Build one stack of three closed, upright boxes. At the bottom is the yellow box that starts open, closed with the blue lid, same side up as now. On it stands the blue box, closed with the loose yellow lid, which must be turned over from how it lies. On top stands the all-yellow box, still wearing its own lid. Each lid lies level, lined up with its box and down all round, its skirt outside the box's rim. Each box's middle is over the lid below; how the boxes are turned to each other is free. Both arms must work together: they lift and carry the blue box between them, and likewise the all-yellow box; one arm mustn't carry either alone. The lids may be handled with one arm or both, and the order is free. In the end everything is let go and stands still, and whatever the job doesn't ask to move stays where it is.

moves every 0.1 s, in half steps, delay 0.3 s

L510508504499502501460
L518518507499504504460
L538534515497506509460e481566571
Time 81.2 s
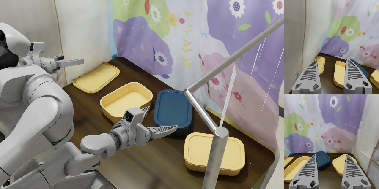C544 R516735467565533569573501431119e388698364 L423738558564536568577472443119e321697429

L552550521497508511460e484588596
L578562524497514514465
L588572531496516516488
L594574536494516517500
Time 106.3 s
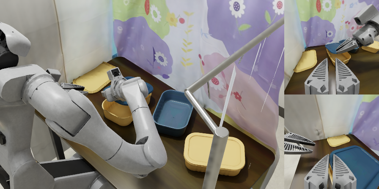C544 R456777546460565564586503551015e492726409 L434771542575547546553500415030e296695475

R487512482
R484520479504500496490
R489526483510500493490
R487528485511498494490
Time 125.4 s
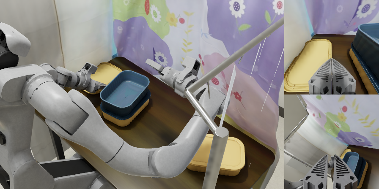C544 R504720529441517579559576527024e506713403 L452806589549567556575500434000e337732502

R494502509 L503372486521508476500
R490500510 L501370484522508474500
R490500510 L507384462525514472500e433462454
R492500509e507492499 L514396441527522467500e432456452
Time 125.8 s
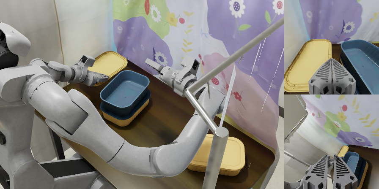C544 R504721530442517579559576527024e506712402 L456785584559556557570499428000e329729499

R492502509e508490497 L519418412524532465500
R500500508 L521430399524538465500
R497498509 L526446391518544467500
R493500507 L535454385514546469500
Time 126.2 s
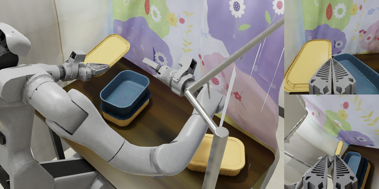C544 R502721532441517579559576527024e506712402 L459762574577531556560498420000e317722491

R492500509 L538458394511546472500
R493502507 L540458402508544472500
R494500506 L532464433507532479500e527522524
R496500504 L521472459506520486500e523518514
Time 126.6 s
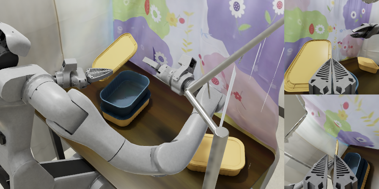C544 R502721533442517579559576527024e507711402 L465752551595507531531497405000e312717491

R497500503 L510480484503510491500
L504486499
L501488504
L501490501
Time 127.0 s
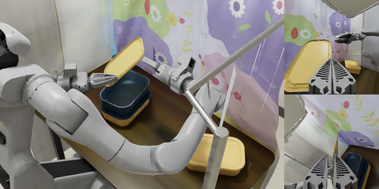C544 R501721534442517579559576527024e507712403 L471748537599494510510498401000e316720495

L501490501
L500490503
L501492501
L501494501
hold
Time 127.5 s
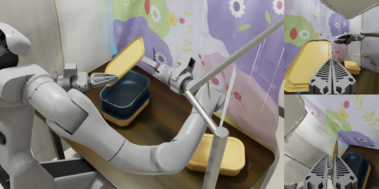C544 R501721534442517579559576527024e506712403 L471747537599494510509498400000e316720495

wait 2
R494504509497500500500
R489508517
R479510527494498500500
R476514533493498499500
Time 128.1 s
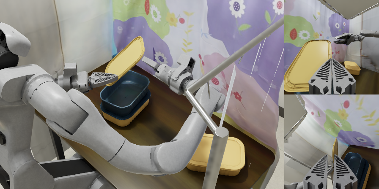C544 R501721535442517579559576527024e506712403 L471747537599493509509498400000e316720496

R480508528
R483506520
R487506513
R492504509e504494499
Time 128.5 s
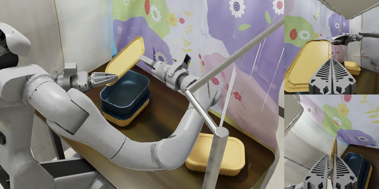C544 R497723540442520579560576525024e506713408 L471746537599493509509498400000e316720496

R497502503e507492496
R510500501
R507498499500502500476
R506500500499502501476
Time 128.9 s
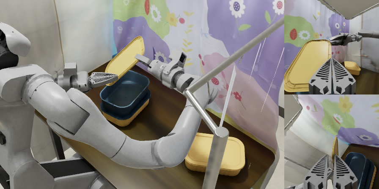C544 R494725543441520578559577525024e506713410 L471746537599493509509498400000e316720496

R504500499499500501492
R504500499500500500492
R501500499500500500492
hold
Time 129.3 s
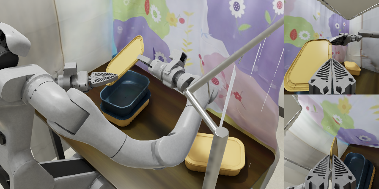C544 R495724543441521578559577524009e506713409 L471746538599493509509498400000e316720496

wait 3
L500502500500500500518
L500502500500500500518
L500502500500500500514
hold
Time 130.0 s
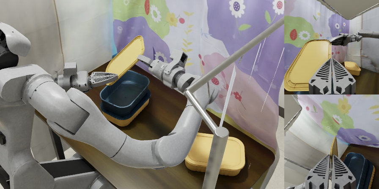C544 R495724543441521578559577524009e506713409 L471746538599493509509498400002e316720496

hold
hold
hold
R506500503506496489492 L487498499
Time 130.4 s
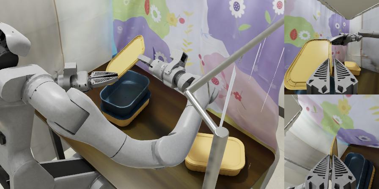C544 R495724543442521578559577524009e506712409 L471746538599493510509498400016e316720496

R514498506510492479492 L475496497
R530484515524486459492 L446500492500496503500
R544478521535480442492 L426502486499494504500
R544474521541474430492 L411524476494486514500
R540474520542472426492 L406540469490476524500
R524480513545472426492 L416546457486466534514
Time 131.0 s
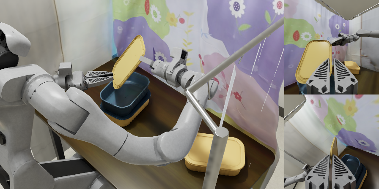C544 R498726544440526576571560536009e508710411 L464746537599493511511499401016e311716492

R510488507545472426492 L428544454485458541514
R496498499542470426492 L443522455485458541508
R490502496542470426492 L454506458482460538500
R476518485541472430492 L469496472487470527500e500456418
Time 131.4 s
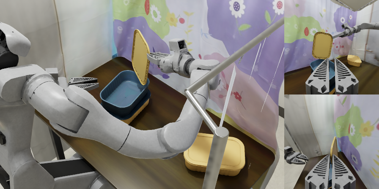C544 R505724547442536573579505561009e511706412 L448752532595512530530498405025e300702478

R462536476538474433492 L476496485493478518500e507476442
R440562461534474438492 L484500496496488510500
R425578451532474442492 L493500499
R415588444529474445492
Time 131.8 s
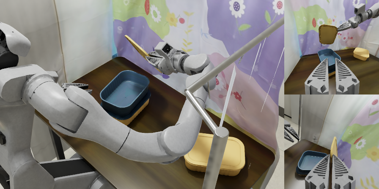C544 R503726546449544574554449567008e511706406 L441753525580535549552499415029e296690460

R412588441529476445492
R419586445528478449492
R425588448525478455492
R445582459521482462492e460522455
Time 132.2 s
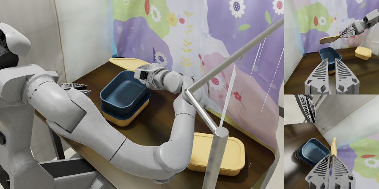C544 R492739539456547576518422559008e507709394 L440753525578537551555499416029e297689458

R459576471517486469492e462526468
R469558480510490482493
R477540486506494491492
R487522493
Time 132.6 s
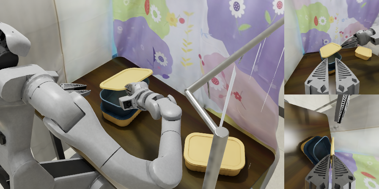C544 R480757530463547580477412541008e500711381 L440753525577538551555499417029e297689457

R491512494
R497506497
R497506497
R497506497
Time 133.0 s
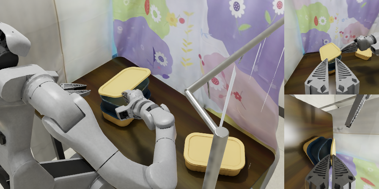C544 R477763529463546581470412536008e497714378 L440753525577538551555500417029e297689457

R497506497
R497504497
R497502497
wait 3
R500500500503494503492
R503500503507488507492
R510496507509486508492
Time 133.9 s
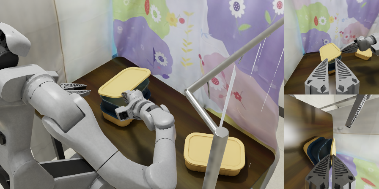C544 R477764528463546581470412536008e497714379 L440753525577538551555500417029e297689457

R511490511509486508492
R510488510507494504492
R509486511
R504488507
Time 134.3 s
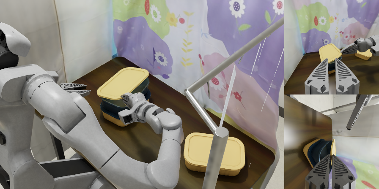C544 R477766527454541579472409531008e497715382 L440753525577538551555500417029e297689457

R506490508
R507490507
R507490507
R506492506
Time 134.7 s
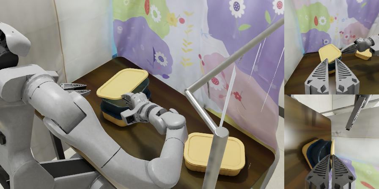C544 R477765528452540578472409529008e498716385 L440753525577538551555500417029e297689457

R504494504
R503496503
hold
hold
hold
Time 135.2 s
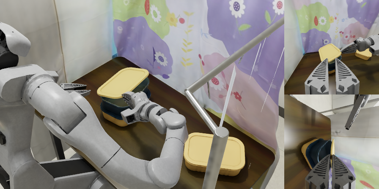C544 R477764528453539579472408529008e498716385 L440753525577538551555500417029e297689457

R506514503506494503493
R510528504513488507493
R503532500509490506493
R499522501
R501518493500498503493
R508520486500498506493
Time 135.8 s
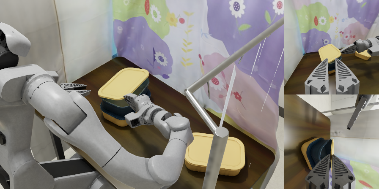C544 R479768529449533579473406522007e498718389 L440753525577538551555500417029e297689457

R513524484500498508493
R511526486501498510493
R507524490500498508493
R504522493500500506493
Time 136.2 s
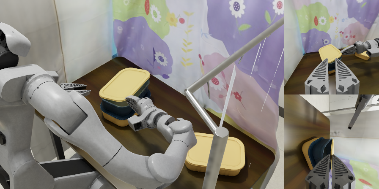C544 R481769529447530579476405520007e498719392 L440753525577538551555500417029e297689457

R501522493500500506493
R501524493499500507493
R501522493
R500518492499498501493
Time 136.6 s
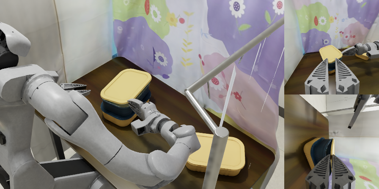C544 R483773527446525580482403518007e497720396 L440753525577538551555500417029e297689457

R500514492499498501514
R500514492497498500510
R500510492497498500508
R500508492
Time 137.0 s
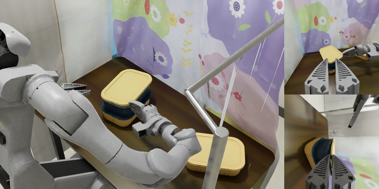C544 R484775527445522581485403517008e497721398 L440753525577538551555500417029e297689457

R504508487
R507506484
R517498469
R524490456
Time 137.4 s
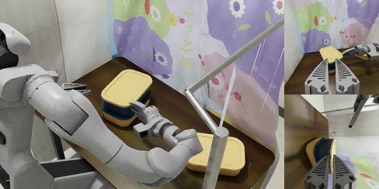C544 R486776526445523580485403517015e497721398 L440753525577538551555500417029e297689457

R515494467
R503502483
R493504493
R493506493
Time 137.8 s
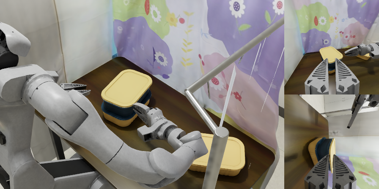C544 R490774521445523580485403517015e499719396 L440753525577538551555500417029e297689457

R494506494
R494506494
R496504496
R497504497
R497504497
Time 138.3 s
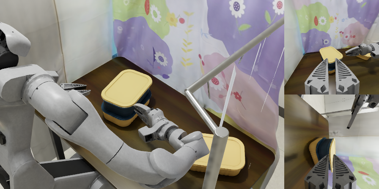C544 R490774520445523580485403518015e499719395 L440753525577538551555500417029e297689457

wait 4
L509508506499500501471
L516514513497500506471
L534522525493498510489
L548530534492496511500
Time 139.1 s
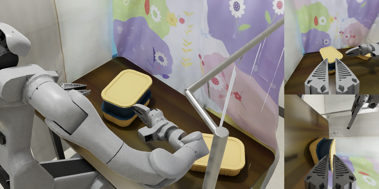C544 R490774520444523580485403518015e499719395 L440754525577538551555500417020e297690458

L564540546489496514500
L574546556486494517500
L572536555487494516500
L565524551492496511500
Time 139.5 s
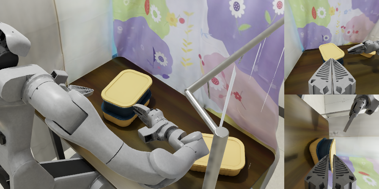C544 R490774520444523580485403518015e499719395 L446761529572548550557500417000e305704460

L550518535494498509500
L537512522496498504500
L521512510
L511518503
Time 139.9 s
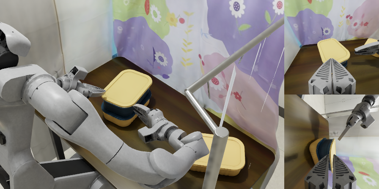C544 R490774520444523580485403518015e499719395 L457770539564560548559500420000e326727467

L506516497
L504512499
L503508497
L501504499
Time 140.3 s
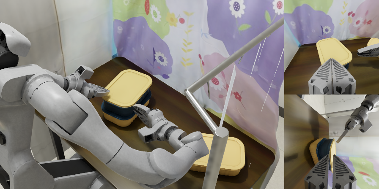C544 R490774520444523580485403518015e499719395 L460772541563562547560500420000e332731470

hold
hold
L503502497
L503502497
